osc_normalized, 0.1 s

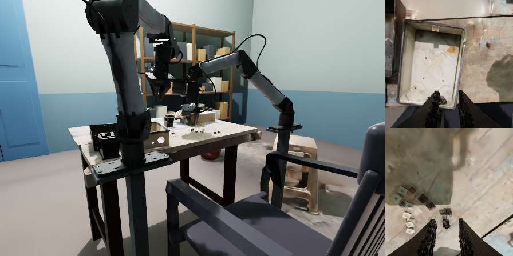R 267 0 44, 3 1 -100, 75 66 3, 26. L 203 215 185, 36 -1 -93, -6 -100 -1, 22. Camera -519 575 245, 78 -58 -23, -59 -81 0

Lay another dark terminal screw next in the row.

[0.005, 0.004, -0.014, -0.001, 0.000, 0.006, 0.43, 0.000, 0.000, 0.000, 0.000, 0.000, 0.000, 0.56]
